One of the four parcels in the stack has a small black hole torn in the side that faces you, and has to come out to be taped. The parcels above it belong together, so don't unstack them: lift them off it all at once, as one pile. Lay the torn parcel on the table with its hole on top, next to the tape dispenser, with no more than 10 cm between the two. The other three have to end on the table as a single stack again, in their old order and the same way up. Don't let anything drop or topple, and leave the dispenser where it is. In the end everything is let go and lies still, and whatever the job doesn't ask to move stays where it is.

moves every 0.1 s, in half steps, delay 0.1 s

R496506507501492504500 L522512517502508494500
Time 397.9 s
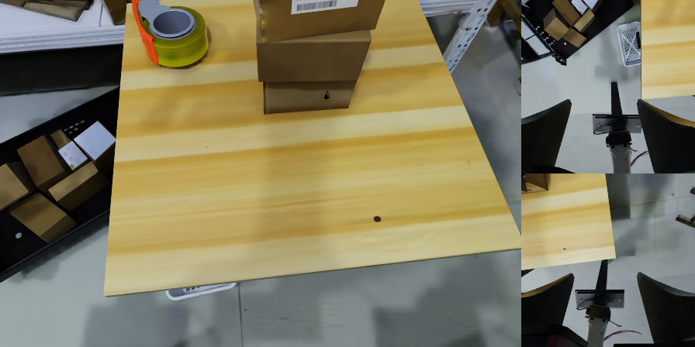C562 R584556306501588547600499500087 L406557310499589545600502498088

R493512517504482509500 L544524535504516487500
R491512516504480509500 L546522536506518487500
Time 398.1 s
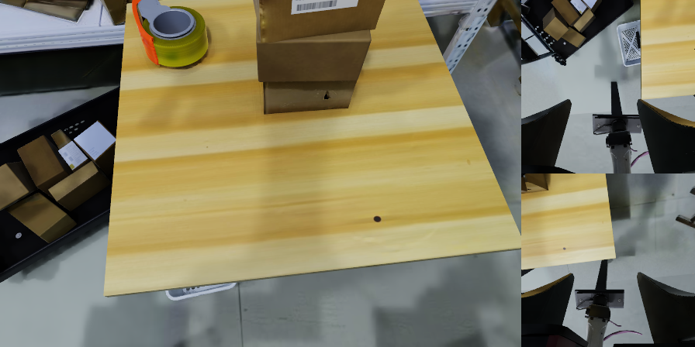C562 R584557306500588547600500501087 L407558311500589545600501496088

R486512521505474512495 L556522539507520483495
R482510526509470513495 L564522547510522480495
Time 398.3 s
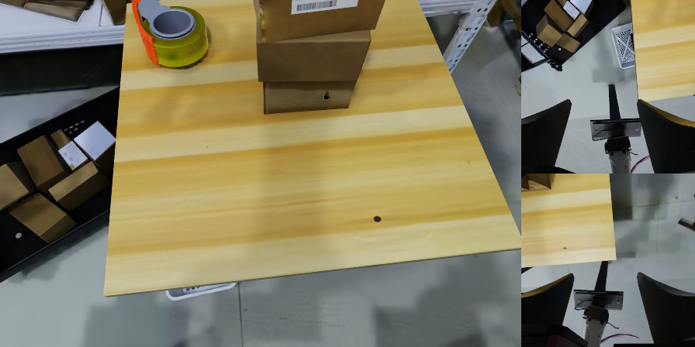C562 R584558307497588547600501504087 L409560313504589546600499493088

R481510530510466515500 L571524551510526478500
R477510529510464515500 L578528549508528477500
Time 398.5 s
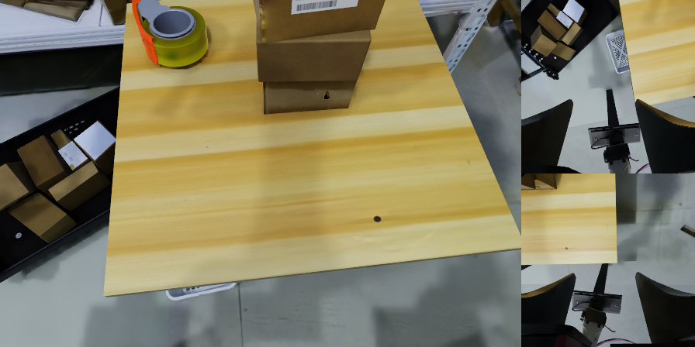C562 R584559309491587548599504511083 L414562318511587549599496486083

R475508530512462516500 L580528548509530476500
R473504530515462515500 L579524545508528477500
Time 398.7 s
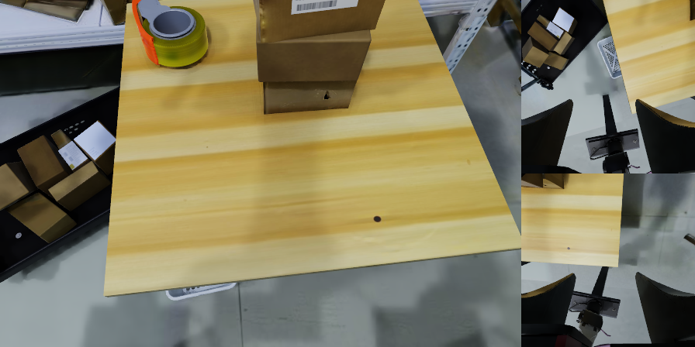C562 R583560311486586549598506517083 L418564321516585550598492481083

R473504530517462515495 L579524543509528476495
R472504532517460515495 L584526542511530476495
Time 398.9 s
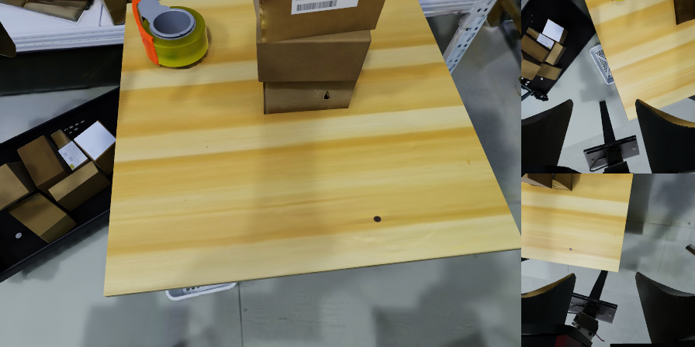C562 R582561313480585549596509525083 L423567325524583551596488474083

R473504530515462515500 L579524537508530477500
R472506532517462515500 L582526534508530477500
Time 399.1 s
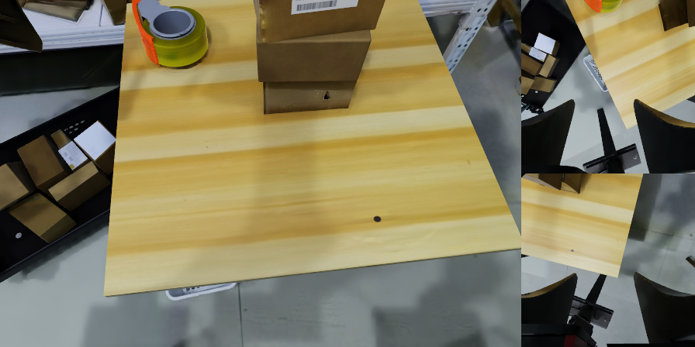C562 R580562316471582550593511535078 L430570330533579552592484466078

R472506534518460516500 L583526536511532476500
R473504530518464516500 L577524528508530477500
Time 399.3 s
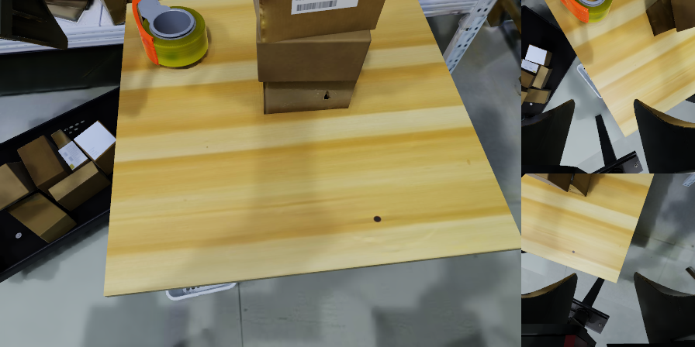C562 R579563318467580550590512541078 L434571333538576552590481461078

R470506533518462518495 L580526527508532477495
R467506534520460518495 L583524530511534476495
